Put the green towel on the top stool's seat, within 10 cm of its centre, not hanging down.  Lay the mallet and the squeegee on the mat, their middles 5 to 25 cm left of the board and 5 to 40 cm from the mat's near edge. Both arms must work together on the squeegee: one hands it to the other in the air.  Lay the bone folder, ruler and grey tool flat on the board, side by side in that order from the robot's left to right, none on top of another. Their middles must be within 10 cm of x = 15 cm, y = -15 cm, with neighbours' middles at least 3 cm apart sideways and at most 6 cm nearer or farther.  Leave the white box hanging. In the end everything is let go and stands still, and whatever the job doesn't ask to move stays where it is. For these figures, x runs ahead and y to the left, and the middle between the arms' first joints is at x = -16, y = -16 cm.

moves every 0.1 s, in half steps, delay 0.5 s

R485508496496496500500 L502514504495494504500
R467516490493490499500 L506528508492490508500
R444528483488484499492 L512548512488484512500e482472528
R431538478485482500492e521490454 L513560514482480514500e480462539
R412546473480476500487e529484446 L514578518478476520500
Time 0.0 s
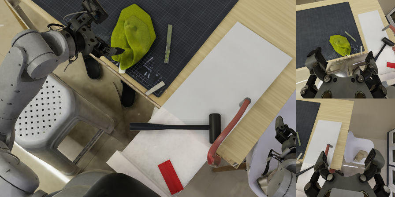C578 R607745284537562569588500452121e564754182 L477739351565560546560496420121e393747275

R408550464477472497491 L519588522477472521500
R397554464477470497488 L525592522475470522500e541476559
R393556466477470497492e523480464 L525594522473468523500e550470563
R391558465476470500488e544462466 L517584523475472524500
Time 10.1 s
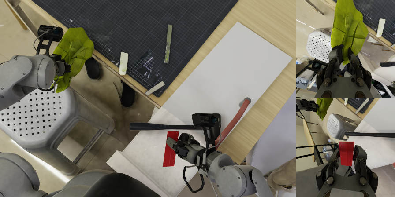C578 R520767277439564548575566507043e587729174 L434776338507593537599498486011e363714271

R522460580508526549490 L427552453501488502490
R518462571508522544490 L452576464498490501490
R517466564506520539490 L464588472497490499490
R514468553505516531490 L478592479497492499490
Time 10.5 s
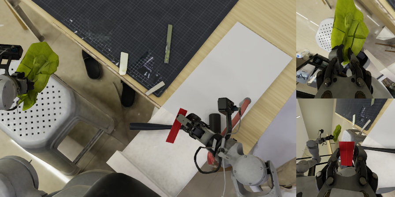C578 R526760293432539563549587499042e582736176 L406775324503593537600499494011e359716236

R510472542504514524490 L479594483497492499490
R504482524504508514490 L485588485497494499490
R498488510502502505490 L485580487498494501490
R497490503 L490560491
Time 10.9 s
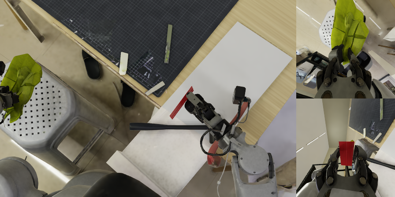C578 R531752310437510577514599498042e574745182 L391787315499592538600500502011e363716218

R497490503 L495546493499496498491
R497490503 L497534497
R497490503 L497528499
R499492503 L498514501500500500540
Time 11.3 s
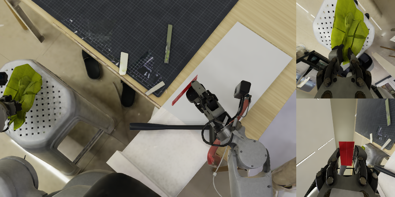C578 R533749316442501582501600500042e570748185 L387803312498593537600500506011e365719217

R499494503 L498504501500500500540
R501494502 L500500500500500500540
L498498501500500500540
L498498501500500500540
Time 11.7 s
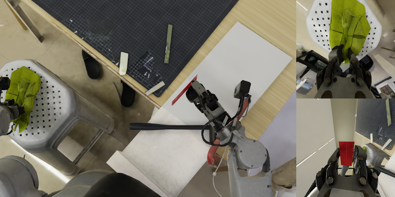C578 R533749316442501582501600500042e570748186 L386814311497593537600500509011e367723218

L498500501501500502540
L498498501501500502539
L500500500500500500526
L502500499500500500511
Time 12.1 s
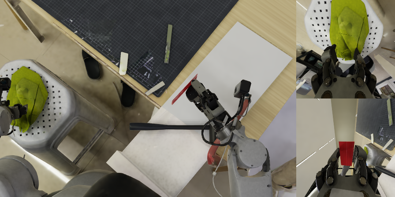C578 R533748317442500582500600500042e570748186 L386815311497593537600500509058e367724218

hold
hold
hold
L504480500
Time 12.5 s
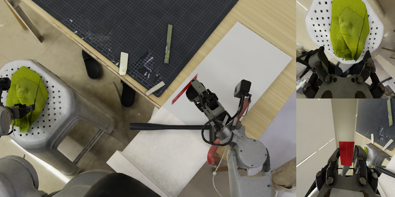C578 R533748317442500582500600500042e570748186 L385815311497593537600500509114e367724218

L508460503
L513432505501502497500
L516416506500502496500
L528398509494510481500
L541390508488516468500
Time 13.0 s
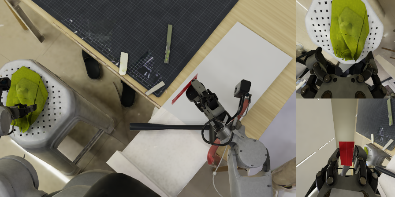C578 R533748317442500582500600500042e570748186 L385815311497593537600500509120e367724218

L550390515487518466491
L568398516487520464491
L587416519488520462490
L598430518486518463494
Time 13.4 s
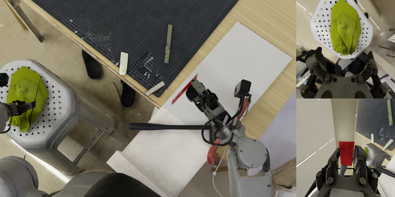C578 R533748317442500582500600500042e570748186 L390800311503594535600495507120e365719217

L609448515487518464493e482496578
L616458517489518465495e483490582
L617472508486518467493
L620474509486518467495
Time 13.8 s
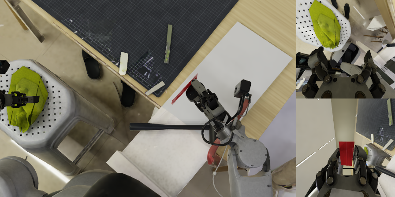C578 R533748317442500582500600500042e570748186 L404780312532592521595468495111e362717223

L620472511486518467493
L620472511486518467495e510504594
L620472511487518464493e517500598
L620474509486518467495
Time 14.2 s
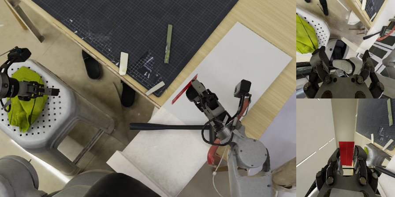C578 R533748317442500582500600500042e570748186 L427769314557582506582444488103e360718238

L620472511486518467493
L623470512487518466495
L620472509486518467493
L621472506485518465495
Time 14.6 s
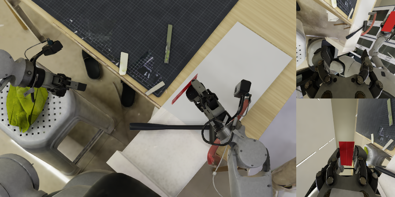C578 R533748317442500582500600500042e570748186 L452763316576564490563424486095e362721256

L624466498486518463493e604588548
L629462490485520461495
L614464481487518466494
L598470475488514473500
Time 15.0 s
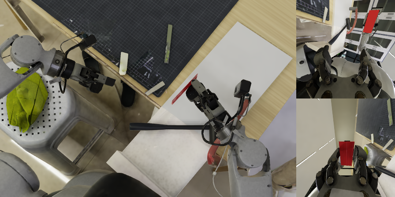C578 R533748317442500582500600500042e570748186 L474758317586545475543411487088e368722274

L573478472490510478500
L558484472492508482500
L529490487496504491500
L511496495e507498506
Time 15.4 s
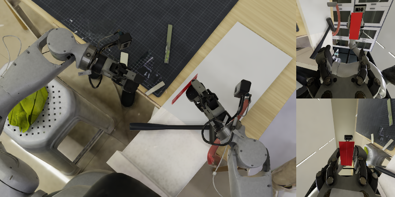C578 R533748317442500582500600500042e570748186 L501752315589516458515401495079e389738285

hold
hold
hold
hold
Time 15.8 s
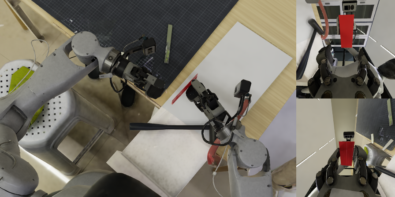C578 R533748317442500582500600500042e570748186 L515748310588501452501400500077e402745286

L519498494497502497500
L537496486492502492500
L541496480492502492500
L538498481494502496500
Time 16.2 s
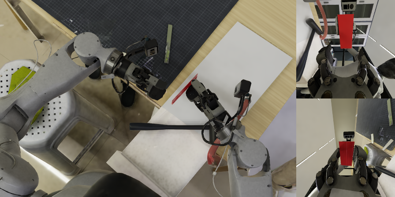C578 R533748317442500582500600500042e570748186 L515748310587500451500400500077e402745287

L530498485
L526498484
L513500490500500500460
L506498493500500500460
L501498497500500500460
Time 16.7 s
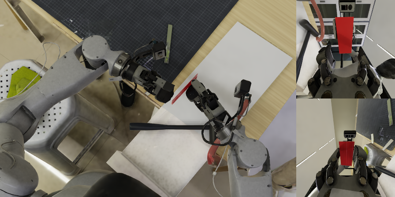C578 R533748317442500582500600500042e570748186 L522747308587495451496400504077e407747287

L501498497499502498460
L501498497499502498460
L501498497499500498460e496494506
Le496494506
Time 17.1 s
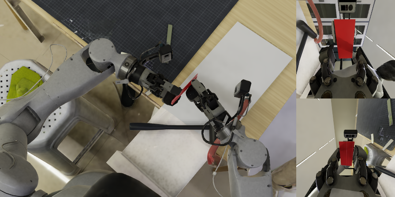C578 R533748317442500582500600500042e570748186 L525748306587494451496400505055e410748286

hold
hold
hold
R499502498500500500529
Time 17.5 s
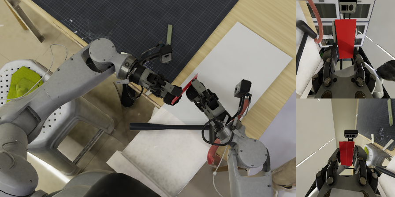C578 R533748317442500582500600500042e570748186 L526748306587494451496400505046e410748286

R499502498500500500529
R500500500500500500521
R500500500500500500505
R511500484 L486502508
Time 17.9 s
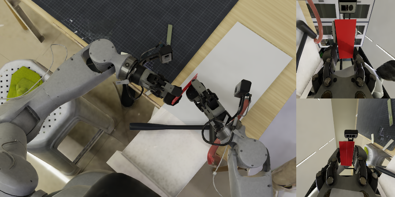C578 R533748317442500582500600500042e570748186 L526748306587494451496400506046e410747287

R519500470 L474504516
R532502458494496492500 L456508530507498512490
R536502452488494481500 L447512538514496522490
R547496447481490471500 L440516552524494531490
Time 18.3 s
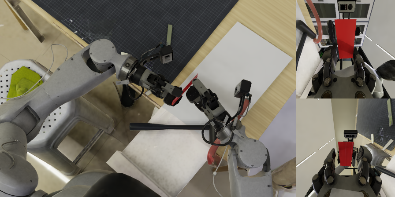C578 R533748317442500582500600500069e571748185 L526747305587493450495400506046e409747287

R551492443475486463500 L440526561529494537490
R559490446475486458500 L451536578531492541490
R561488445474484457500 L462544589532492543490
R566490447473484457500 L470554592533492545490
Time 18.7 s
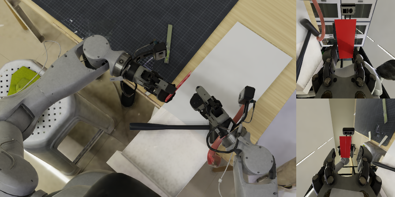C578 R537749310441505580504600496070e574746181 L520748309587500451501400502046e405744289

R569486452473484457500e531438511 L474556596533492545490
R570486456473486457500e525440517 L476556596532494543490
R572484460473486459500 L476554596532494543490
R574484459473484459500 L479554592532492543490
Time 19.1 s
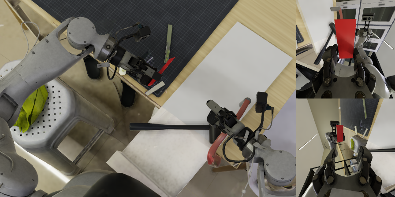C578 R546750298438536570531593480070e583735176 L509755322584533458529406483046e398734295

R572484460473484459500 L480554589532492543490
R572484460473484459500 L481560581530492544490e549472527
R568486461473484459500 L483562571529494542490e552476523
R568486461473484459500e507400516 L486570558529494542490
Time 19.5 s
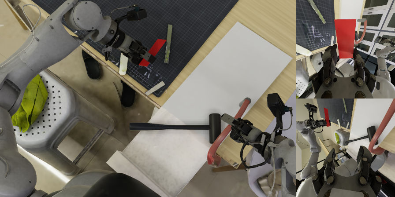C578 R559750287446567551560573467070e590722178 L503768342569567475558427464046e403727302

R567486460473484459500e503376512 L488576551528494538490
R568484461476486460500 L493572534523496532490
R562484466478488464500 L493568523519496529490
R545488474482490473500 L497552512513498520490
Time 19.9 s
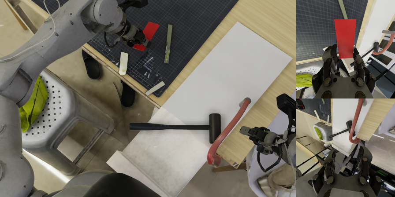C578 R574749277464589529582545463070e593708182 L498780360545589496579459455046e412722308

R535488480486492478500 L499540507508498514490
R518492490493496488500 L498530505505498507490
R504494498 L500526500
R500496500e492470501 L499516498501500502520
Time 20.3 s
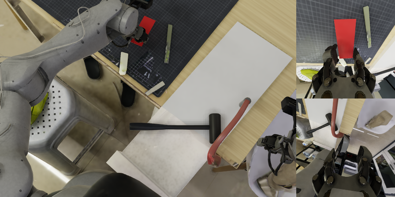C578 R587748268488599508593514467070e593689185 L495795369520597515588489454045e422722309

R498496501e489464500 L497508499501500502520
R504494500 L500504500500500500517
hold
hold
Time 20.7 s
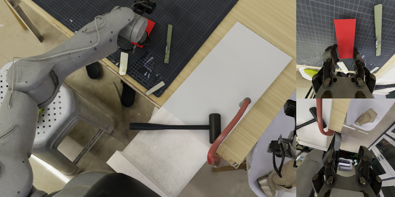C578 R593747265500600500596500471070e591680187 L495802371512597521589499454045e428723309

hold
hold
hold
hold
